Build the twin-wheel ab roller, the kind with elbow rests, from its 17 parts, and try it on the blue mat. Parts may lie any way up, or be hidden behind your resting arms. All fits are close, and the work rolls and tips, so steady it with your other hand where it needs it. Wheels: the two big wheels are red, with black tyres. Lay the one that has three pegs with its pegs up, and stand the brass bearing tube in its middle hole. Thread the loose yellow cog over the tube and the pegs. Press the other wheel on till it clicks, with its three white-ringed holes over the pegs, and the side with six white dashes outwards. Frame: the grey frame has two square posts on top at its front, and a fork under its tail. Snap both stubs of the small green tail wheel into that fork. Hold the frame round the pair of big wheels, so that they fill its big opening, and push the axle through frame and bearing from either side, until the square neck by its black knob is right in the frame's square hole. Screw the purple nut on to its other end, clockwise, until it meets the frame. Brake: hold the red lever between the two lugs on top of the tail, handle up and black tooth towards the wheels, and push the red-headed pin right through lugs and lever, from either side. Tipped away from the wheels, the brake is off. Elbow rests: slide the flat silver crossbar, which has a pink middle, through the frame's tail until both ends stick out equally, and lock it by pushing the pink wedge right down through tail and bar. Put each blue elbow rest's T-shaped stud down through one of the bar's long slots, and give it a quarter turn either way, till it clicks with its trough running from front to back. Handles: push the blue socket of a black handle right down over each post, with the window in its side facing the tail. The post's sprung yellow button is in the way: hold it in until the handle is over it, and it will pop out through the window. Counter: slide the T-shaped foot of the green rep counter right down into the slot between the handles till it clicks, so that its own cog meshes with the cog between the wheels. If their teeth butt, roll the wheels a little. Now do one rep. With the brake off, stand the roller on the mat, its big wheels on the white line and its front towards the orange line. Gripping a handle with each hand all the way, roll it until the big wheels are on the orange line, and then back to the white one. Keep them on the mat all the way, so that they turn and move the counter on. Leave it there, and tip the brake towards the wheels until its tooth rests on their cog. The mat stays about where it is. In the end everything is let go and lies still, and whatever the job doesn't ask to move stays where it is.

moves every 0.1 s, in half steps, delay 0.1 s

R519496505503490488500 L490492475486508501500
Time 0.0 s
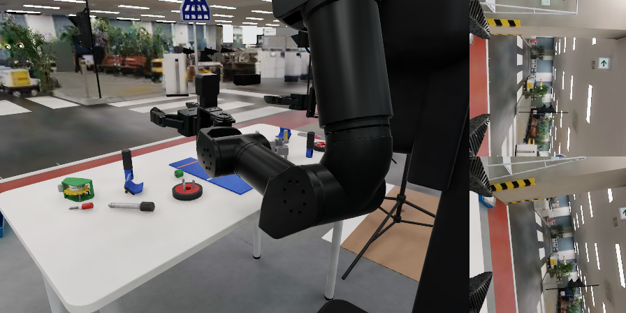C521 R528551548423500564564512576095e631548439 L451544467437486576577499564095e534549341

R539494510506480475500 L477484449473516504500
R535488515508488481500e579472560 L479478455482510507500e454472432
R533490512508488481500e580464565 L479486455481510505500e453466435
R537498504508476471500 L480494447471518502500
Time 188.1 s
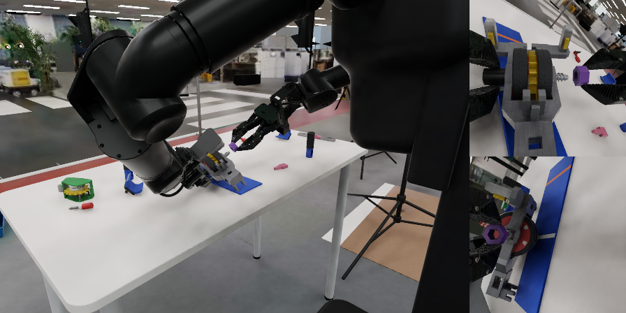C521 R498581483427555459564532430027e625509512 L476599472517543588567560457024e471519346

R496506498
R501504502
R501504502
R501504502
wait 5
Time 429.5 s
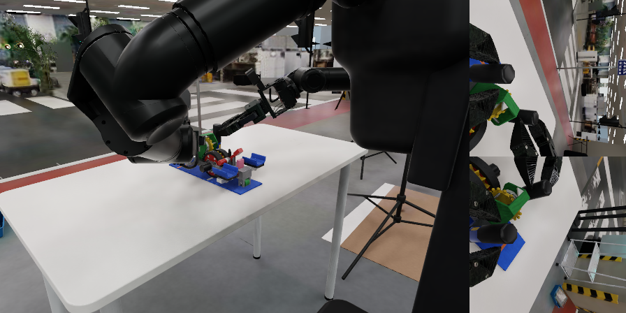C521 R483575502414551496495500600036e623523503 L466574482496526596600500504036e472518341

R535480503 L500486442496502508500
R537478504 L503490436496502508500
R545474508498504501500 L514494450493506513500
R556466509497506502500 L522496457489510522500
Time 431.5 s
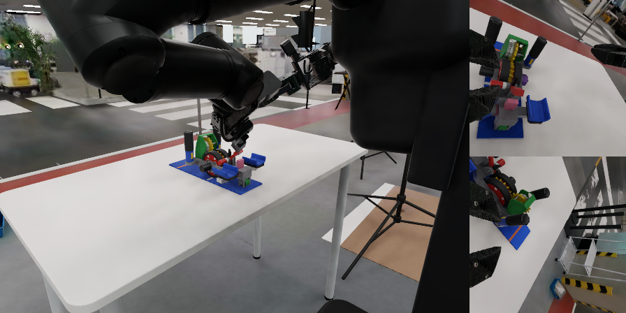C521 R512554512414551496496500600036e649495507 L496567453493555583568564464025e470502327

L547508501491510517500e505550535
L531504501495506509500e505532519
L519510505497504505500
L506514511496504508500
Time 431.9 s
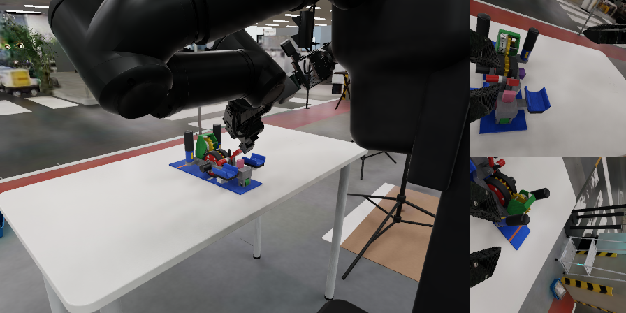C521 R512554512414551496496500600036e649495507 L502568454491558581559569458025e471509333

L506516513496504508500
L503514513496502508500
L503512510498502507500
L503510510498504507500
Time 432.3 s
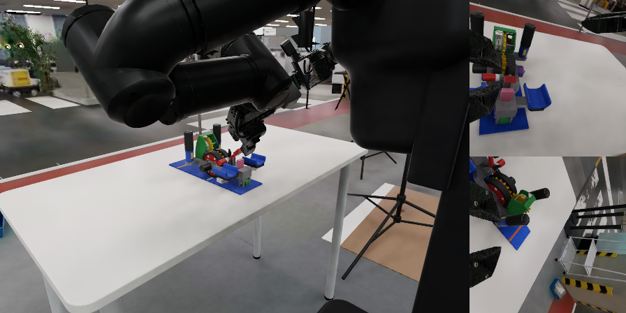C521 R512554512414551496496500600036e649495507 L503570456489559580554571455025e470513338

L502514509495502507500
L502510509497502505500
L502504506
hold
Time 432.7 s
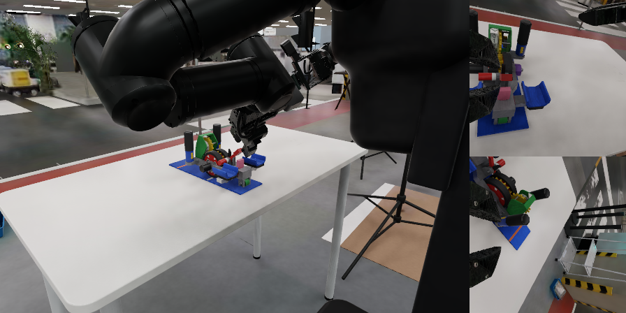C521 R512554512414551496496500600036e649495507 L504572458489560579550572453025e470515342

hold
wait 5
L499512511
L496520521501498502500
L498518520
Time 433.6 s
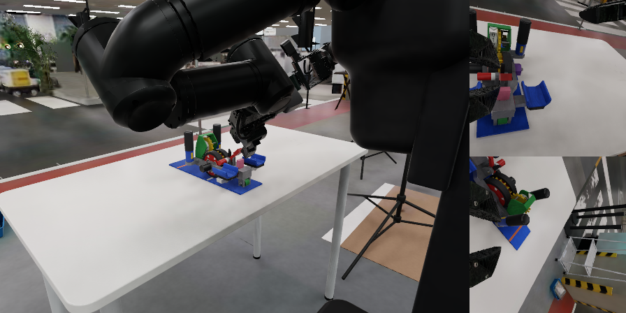C521 R512554512414551496496500600036e649495507 L504573459488560579550572452025e470515344

L498514517
L497510515
L497510512
L498506507
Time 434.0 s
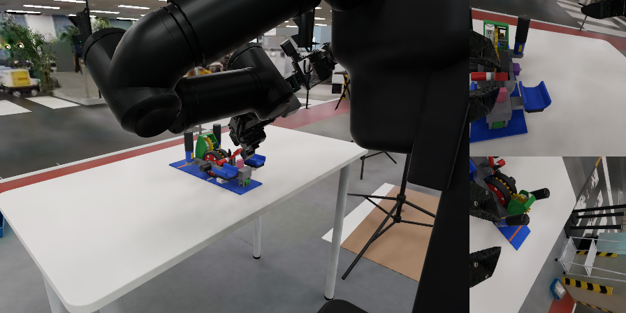C521 R512554512414551496496500600036e649495507 L503576463488560579550573453025e470518347

L498506507
L500506510
L500508513
L499508511
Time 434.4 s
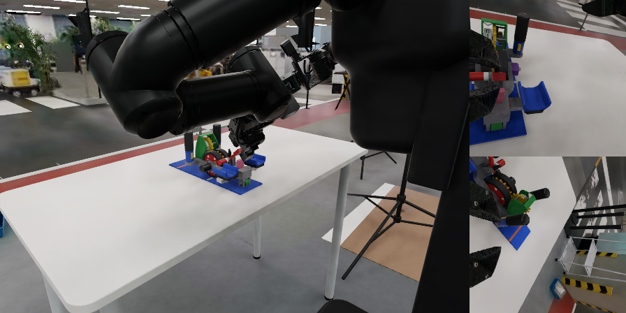C521 R512554512414551496495500600036e649495507 L503578465487560579550573453025e470519348

L499504506500500500474
L501502502500500500474
L500500500500500500482
L500500500500500500489
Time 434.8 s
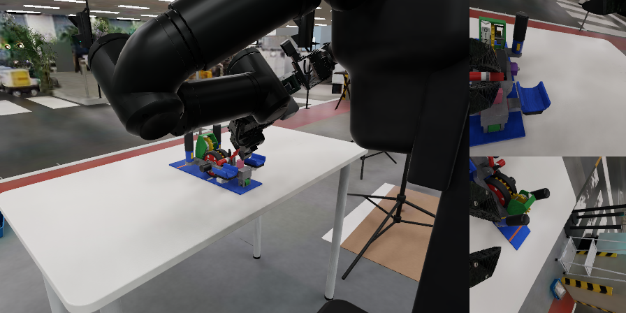C521 R512554512414551496495500600036e649495507 L503578466487559579550573453011e470519349

L500500500500500500489
L500500500500500500489
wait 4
L498496501493500491490
L495494504483500482490
L492490506481500479490
L492490506481500479490
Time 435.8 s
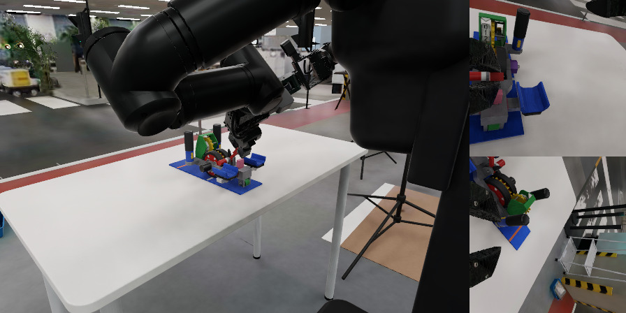C521 R512554512414551496495500600036e649495507 L502578466493566575555565448011e469518350

L491492507481500479490
L490492510481500479490
L489492509481498479490
L489494509481498479490
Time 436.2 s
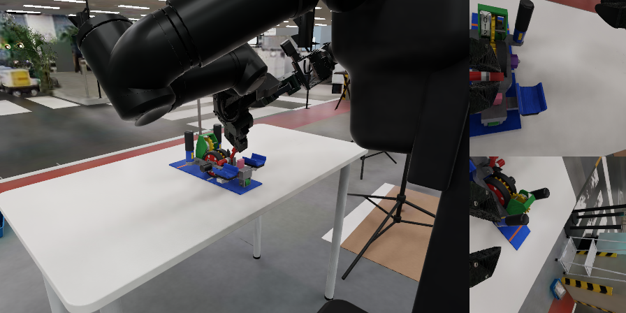C521 R512554512414551496495500600036e649495507 L501576467504576565563548440011e467515354

L489494509481498479490
L487494510481500479490
L487496510481500479490
L487496510481498479490
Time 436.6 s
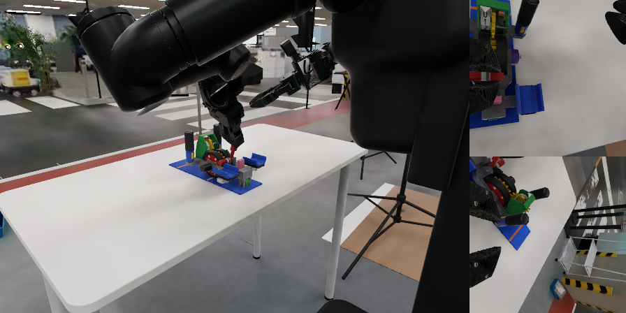C521 R512554512414551496495500600036e649495507 L499575469516583553569529434011e465513359

L489498512481498479490
L489498512481498479490
L487498510481498479490
L489498509481500479490
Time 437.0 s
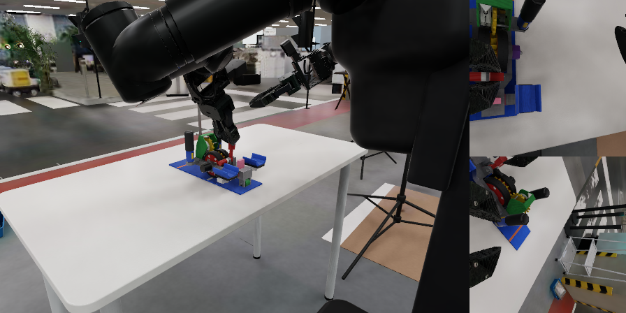C521 R512554512414551496495500600036e649495507 L498575470528586541573509432011e464510366

L487500510481500479490
L487500513481498479490
L487502513481498479490
L487502513481500479490
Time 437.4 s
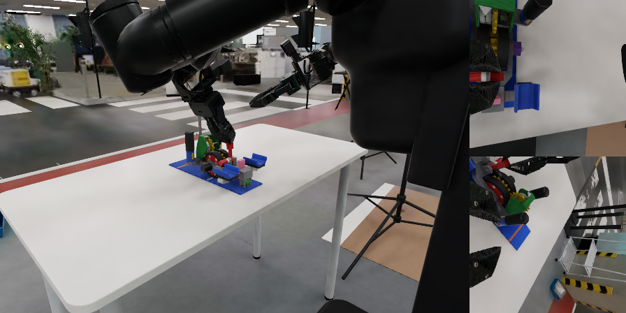C521 R512554512414551496495500600036e649495507 L496575472542586529572487432011e463508374

L487502510481500479490
L487504510479498481490
L489504512479498481490
L489504512482498481490
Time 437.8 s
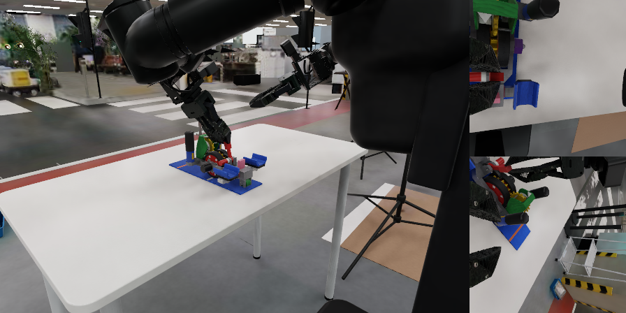C521 R512554512414551496495500600036e649495507 L494575473555582517569467435012e465506384

L489506512482498481490
L487506510481500479490
L491504507488500489490
L494504505
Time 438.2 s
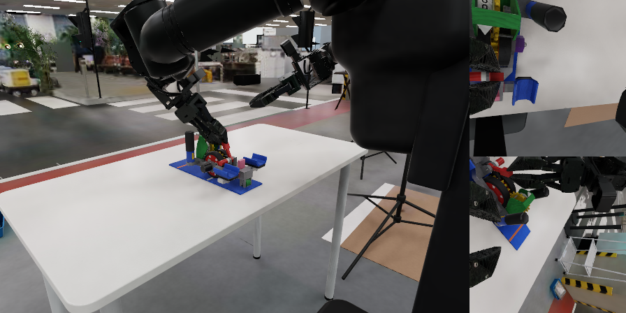C521 R512554512414551496495500600036e649495507 L493576475566575507563450440012e468504394

hold
hold
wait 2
L500500500500500500514
L500500500500500500511
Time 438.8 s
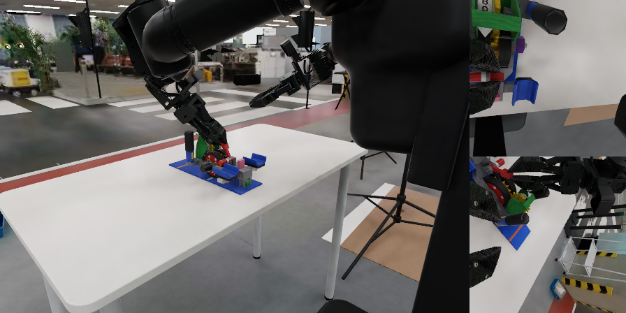C521 R512554512414551496495500600036e649495507 L493576475567574506563449441012e468504395

L500500500500500500509
hold
hold
hold
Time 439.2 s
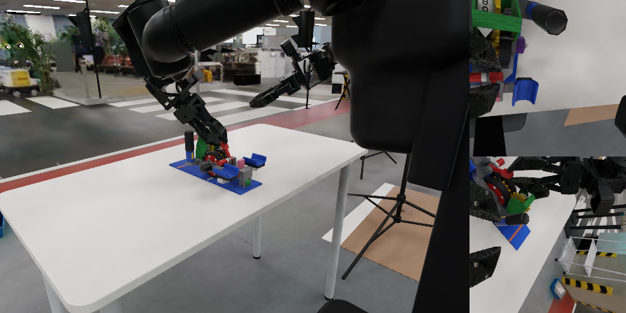C521 R512554512414551496495500600036e649495507 L492576475567574506563449441021e468504395

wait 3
L482478499
L462456497
L441430496
L434414491500500503500
L442400488
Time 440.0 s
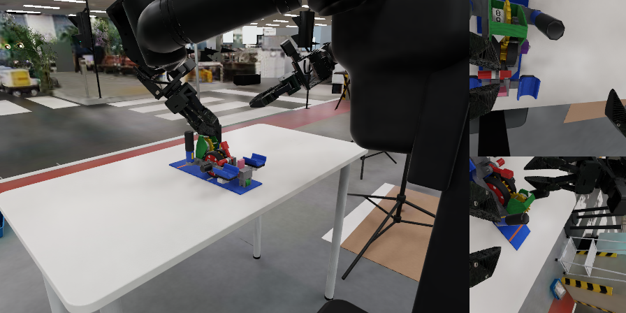C521 R512554512414551496495500600036e649495507 L485566474567574505562448441021e466499395

L453396483
L461434477
L466474476
L471498477e491480482
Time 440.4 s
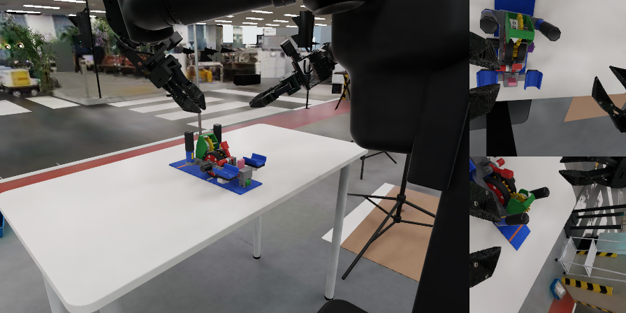C521 R512554512414551496495500600036e649495507 L476550471566575506562449441021e462490392

L477498480e490478485
L475498484
L482500487
L486500488
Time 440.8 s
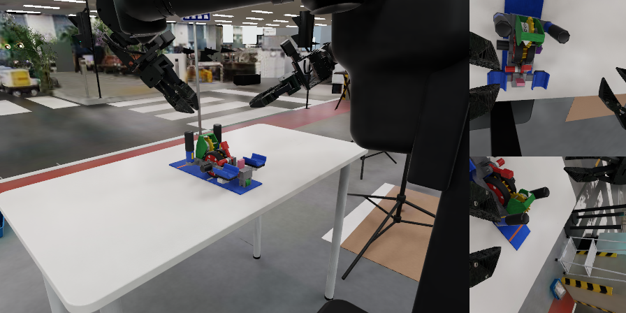C521 R512554512414551496495500600036e649495507 L472549467566575506562449441021e461487389

L486500488
L487498490
L486498488500498500500e494482489
L491500492e495484491
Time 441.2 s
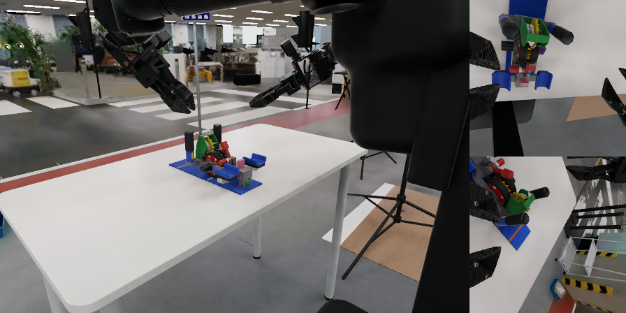C521 R512554512414551496495500600036e649495507 L470549465567574506562449441021e461486388

L489502493
hold
hold
hold
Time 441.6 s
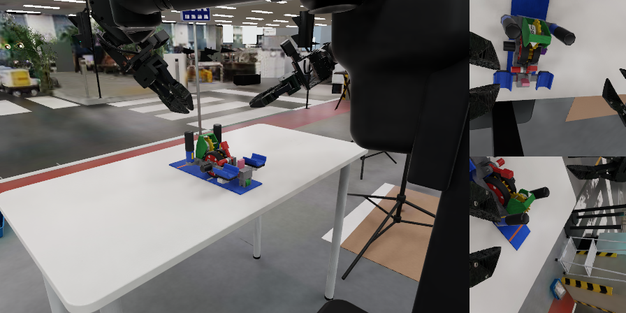C521 R512554512414551496495500600036e649495507 L469549465566575506563449441021e460485387

hold
hold
hold
hold
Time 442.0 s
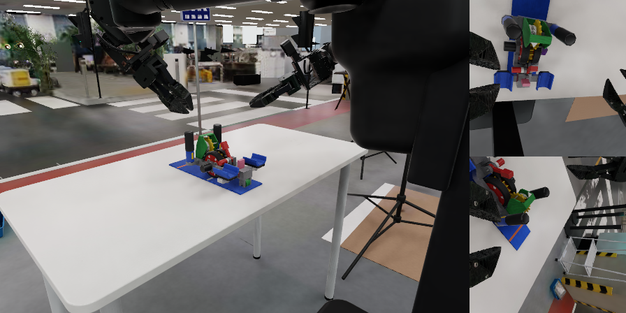C521 R512554512414551496495500600036e649495507 L469549465566575506563449441021e460485387

hold
hold
hold
hold
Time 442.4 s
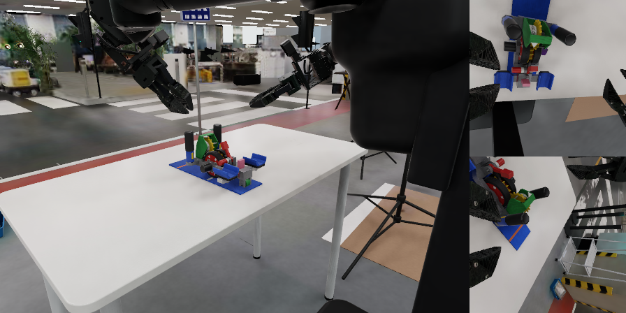C521 R512554512414551496495500600036e649495507 L469549465566575506563449441021e460485387

hold
hold
hold
hold
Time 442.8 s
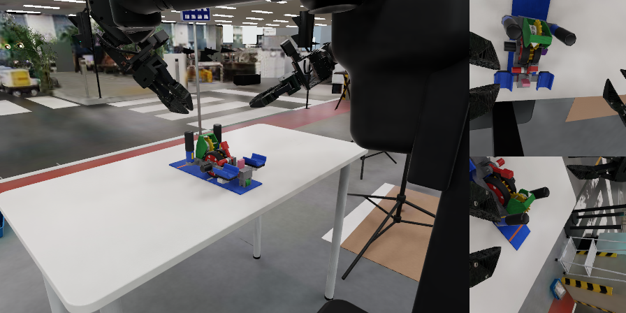C521 R512554512414551496495500600036e649495507 L469549465566575506563449441021e460485387

done
